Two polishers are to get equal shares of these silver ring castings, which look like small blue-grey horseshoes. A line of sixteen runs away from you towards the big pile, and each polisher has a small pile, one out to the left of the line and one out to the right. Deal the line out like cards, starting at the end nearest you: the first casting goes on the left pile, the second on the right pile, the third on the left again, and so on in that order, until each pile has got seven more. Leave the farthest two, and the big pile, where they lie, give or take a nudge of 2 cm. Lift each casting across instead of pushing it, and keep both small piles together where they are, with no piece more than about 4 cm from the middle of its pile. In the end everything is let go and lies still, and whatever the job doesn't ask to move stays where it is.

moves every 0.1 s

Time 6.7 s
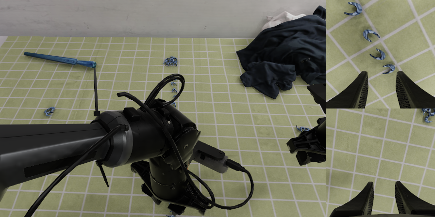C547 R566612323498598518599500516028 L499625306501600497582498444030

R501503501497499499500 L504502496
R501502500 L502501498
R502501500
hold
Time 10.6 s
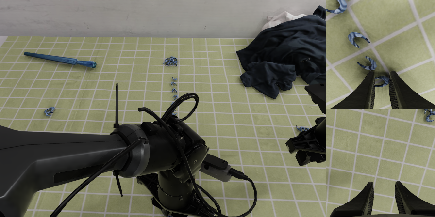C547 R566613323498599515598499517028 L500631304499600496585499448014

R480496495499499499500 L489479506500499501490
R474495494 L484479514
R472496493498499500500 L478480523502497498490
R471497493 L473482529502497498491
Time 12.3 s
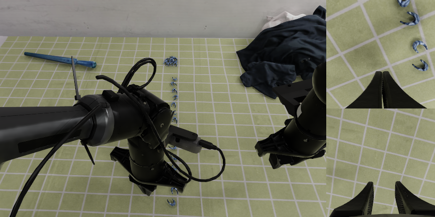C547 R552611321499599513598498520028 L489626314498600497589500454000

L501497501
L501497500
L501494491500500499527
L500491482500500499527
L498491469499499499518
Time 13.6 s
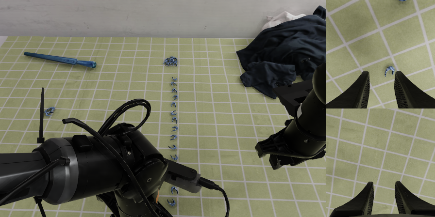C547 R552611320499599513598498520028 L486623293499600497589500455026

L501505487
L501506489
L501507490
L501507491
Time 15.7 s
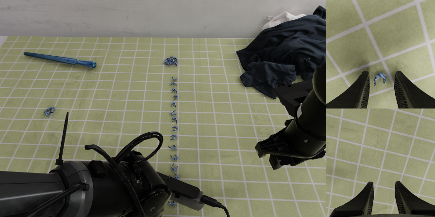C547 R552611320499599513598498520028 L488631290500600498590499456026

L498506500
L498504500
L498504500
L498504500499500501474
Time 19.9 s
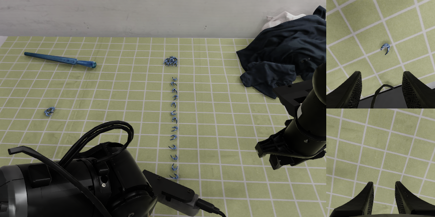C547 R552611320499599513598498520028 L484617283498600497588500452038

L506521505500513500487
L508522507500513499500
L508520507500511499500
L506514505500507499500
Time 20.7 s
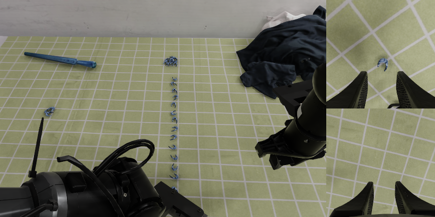C547 R552611320499599513598498520028 L486626284497600497577500436031

L503510503500504499500
L502509503500503499500
L502510503499504499500
L502508503
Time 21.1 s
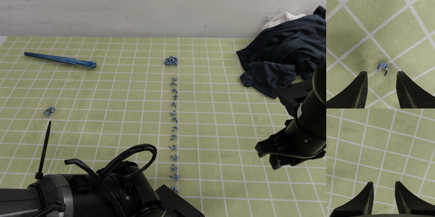C547 R552611320499599513598498520028 L486628285497600497574500433031

L502506502
L502504502
L502504501
L502504501
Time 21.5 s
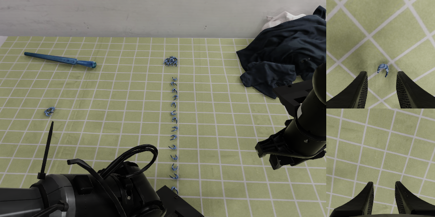C547 R552611320499599513598498520028 L486628285497600497573500431031

L502504501
L502503501
L501502501
hold
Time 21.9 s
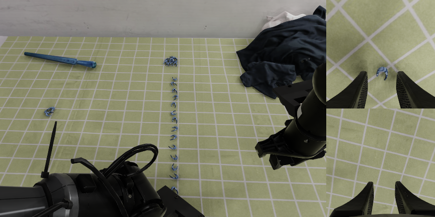C547 R552611320499599513598498520028 L486629285498600497573499432031

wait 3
L501503500
L501506501
L501506501
L501506500
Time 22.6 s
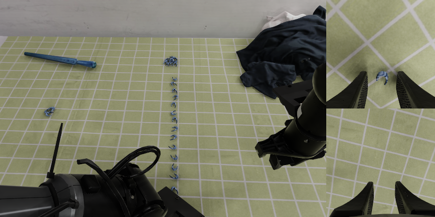C547 R552611320499599513598498520028 L487631285498600497573499432031

L501505500501499500500
L500503500
L500503500
L500503500501499500470
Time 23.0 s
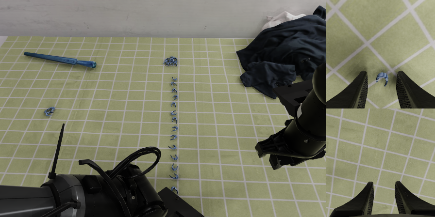C547 R552611320499599513598498520028 L487631285499600497573499432023

L500503501501499500470
L498503500500499501484
L498503500500500501490
L498502499500500501490
L498502499500500501490
L498502499
L498502499
L498502499
L498502499
L498502499
L498502499
L498502499
L498502499
R496499499499499500500 L498490499
R491497498 L498477499
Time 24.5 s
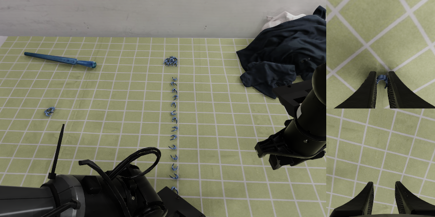C547 R552611320499599513598498521028 L487631285499600497574499433011

R485496496 L493477507
R481495496498500500500 L490478517
R480496496 L484482528502500498490
R480498496497500499500 L480484533503501498490
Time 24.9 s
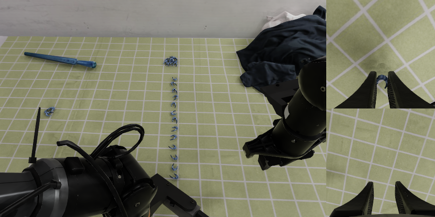C547 R545609319498599513598499522028 L482627290498600496575499434011

R480500495497500499500 L479484535503501498490
R480501495497500499500 L478485536503501498490
R480502495 L478485537503501498490
R479502496497500499500 L478485537503502498490
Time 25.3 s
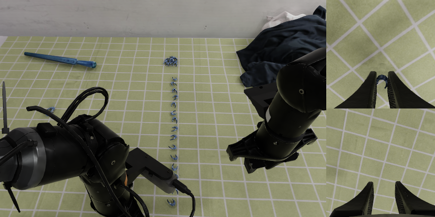C547 R538609318498599511597499523028 L475625302499600498576499435011

R479503496497500499500 L479486536502502498490
R480503495497500499500 L478488536502501498490
R480504495497500498500 L478490536
R480504495497500498500 L478491535501501498490
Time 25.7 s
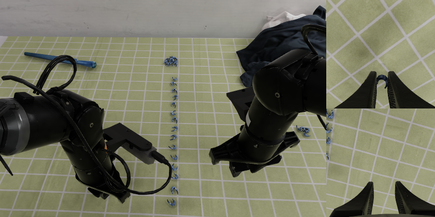C547 R531610316499600509597499523028 L467622314501600500576500435011

R480504495 L478491535501501498490
R480505495 L478492535502501498490
R480505495498500499500 L478492535502501498490
R480506495497500499500 L478492535
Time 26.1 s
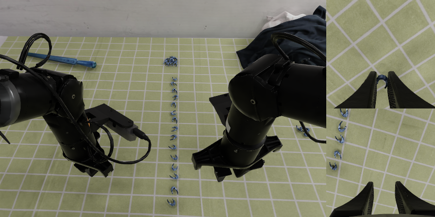C547 R525611314499600507597499524028 L459622326502600502577499436011

R480506495497500498500 L478492535501500498490
R480507495497501498500 L478492535501500497490
R480508495497501499500 L478493535502500497490
R480508495 L478493535502501498490
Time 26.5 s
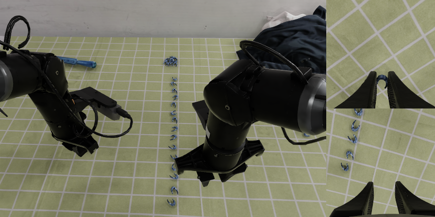C547 R518613313500600505597499524028 L451622337504600503577499437011

R480508495497500499500 L478493536
R480508494497500499500 L478493536502501498490
R480509494497500499500 L477494535
R480510493497500499500 L477494534502500498490
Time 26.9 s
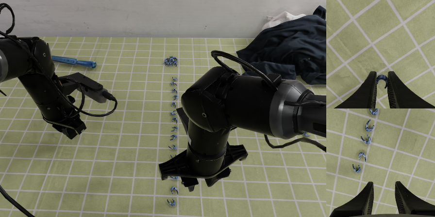C547 R512616312501600504597498525028 L443623349505600504578499437011

R480511493497500499500 L477494534
R480511493496501499500 L478494535502500498490
R482511494496501499500 L479495533
R484511494497501499500 L482495529
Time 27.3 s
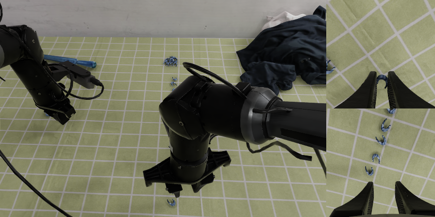C547 R506619311502600502597498526028 L436624361506600506579499438011

R487510495 L486495523501501498490
R489509495 L489495519
R491508497498501500500 L491494515
R492507498 L493494513
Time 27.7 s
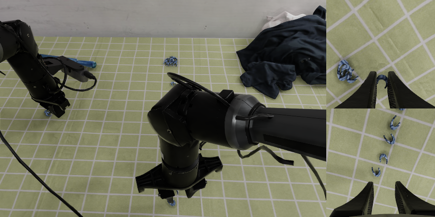C547 R503621309503600501597497526028 L431625367507600506579498438011

R493506498 L494493511502501498490
R493505498 L496493510
R493505498498500500500 L496493509
R493505499 L497493509
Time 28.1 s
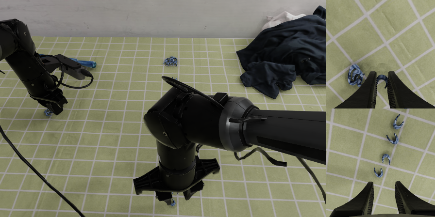C547 R502623309503600500597497526028 L430626370508599506579498438011

R494505499 L497493508
R494505499 L497493507
R495504499 L499492505
R496503499 L500491503
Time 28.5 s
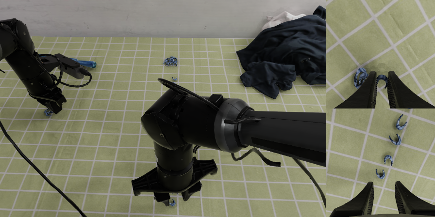C547 R502623309504600500596497526028 L428627371508599506579498438011

R496502499 L501490502
R496502499 L501490502
R497502499 L501490502
R497502499 L501491502
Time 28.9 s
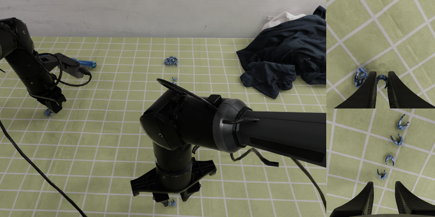C547 R501624309503600499597497526028 L429626371508599506578497438011

R498501500 L501492501
L501494501
L501495501
L500496501
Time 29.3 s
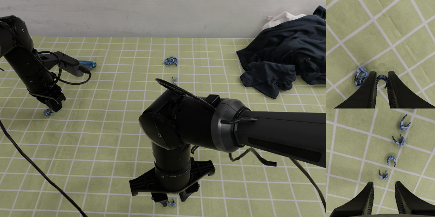C547 R501624309503600499597497526028 L429625372509599506578497438011

L500497501
L500498500
hold
hold
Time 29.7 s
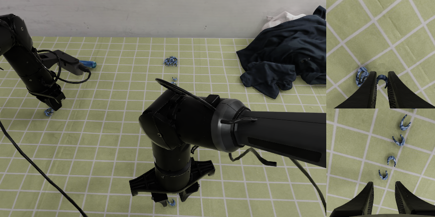C547 R501624309503600499597497526028 L429625372509599507578497437011

hold
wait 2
R500507501 L499503500
R500513502 L498504500
R500514502 L497505500
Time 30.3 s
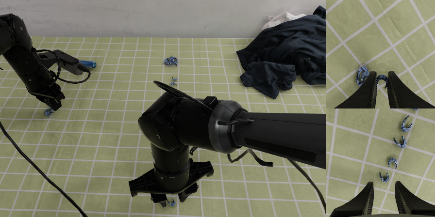C547 R500626309503600499597498526028 L428624372509599507578497437011

R501514501 L497506500
R502513500 L498507500
R502512500500501500500 L498508500
R502510500 L498508500
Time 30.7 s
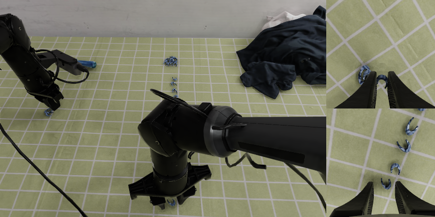C547 R500629310502600499597498526028 L428624372509599507578498437011

R503510500 L498510500
R503511499 L498511500
R504509499 L499512500
R504506499 L499512500
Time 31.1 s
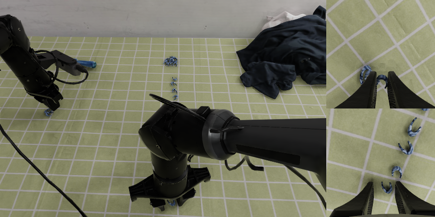C547 R499631310502600499597498526028 L427625372509599508578498437011

R504505499 L499511499
R504505499 L500510499
R504505499500501499471 L500509499499499500514
R503505499499501499471 L500508500499499500514
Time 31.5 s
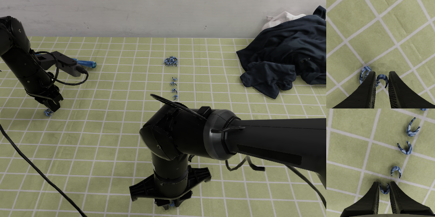C547 R500631310502600500597498525013 L427626372509599508578498437018

R503504499499501499486 L500508499499499500510
R502504499499500499488 L500507499
R502504499499500499488 L500505500
R502504499499500499488 L500502500
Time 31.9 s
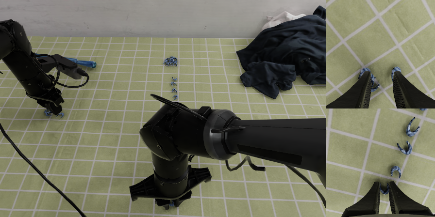C547 R500631310502600500597498525012 L427628372509599507578497437023

R502504499
R502504499
R502504499
R502504499
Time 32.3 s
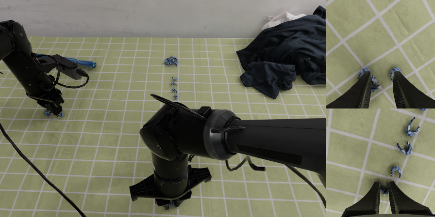C547 R500631310502600500597498525012 L427628372509599507578497438023

R502504499
R502504499
R502504499
R502504499
R502492499 L500494500501500499506
R502479499 L500488500501500499506
R510478504 L509487494501499499500
R517478510 L516487489500498500500
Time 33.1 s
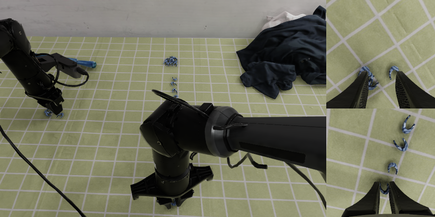C547 R501629310503600499597497525012 L428626371509599507579497439029

R526480517 L526488482500495500500
R533483519 L535490479499494501500
R537486518 L538491477499493501500
R537487519500500500490 L537492477499493502500
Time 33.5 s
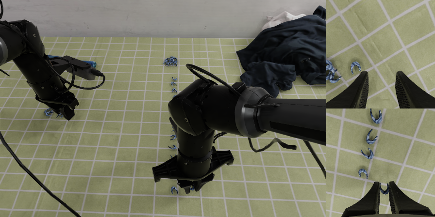C547 R511625316503600499597498524012 L439624363509599505583495445029

R537487519 L535492476500493502500
R536488520 L534493477500493503500
R536489519 L534494477499493503500
R536489519 L535495477499493503500
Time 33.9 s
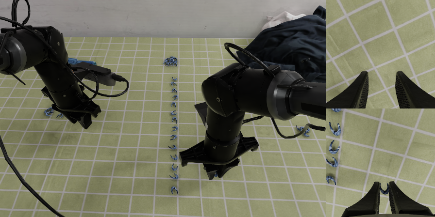C547 R524624323503600498597498523012 L450622354507600504588496452029

R536490520 L535495476499493502500
R536490520 L535496476499493502500
R536490520501500501490 L534496476499493502500
R536491519 L534496476500493502500
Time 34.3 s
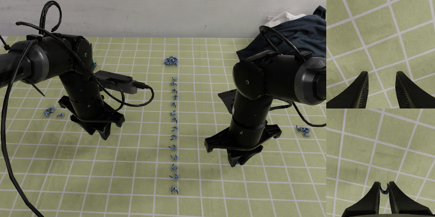C547 R536623329502600498598498522012 L462622345504600502592497460029

R536491519 L534497476500493502500
R535491520 L535498476499492502500
R535492521 L535499476499492502500
R535492522 L534499476499493502500
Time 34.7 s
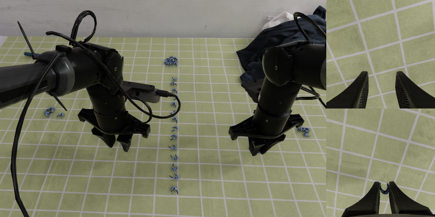C547 R548622335501600499598499521012 L474622337503600501595498469029

R535494521 L533499475499493502500
R535495520499500500490 L533500474498493502500
R536496520 L533501473498493502500
R536497520 L533502474498493502500
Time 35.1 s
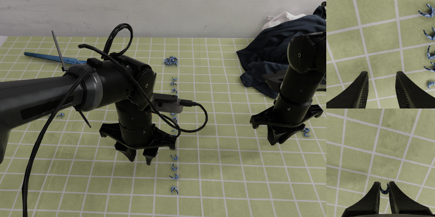C547 R560623342501600499598499520012 L486622328502600500597498477029

R534497519 L531503475498493502500
R530497517 L527504479498494502500
R524497514 L522504484498495502500
R519497511 L518504488499496502500
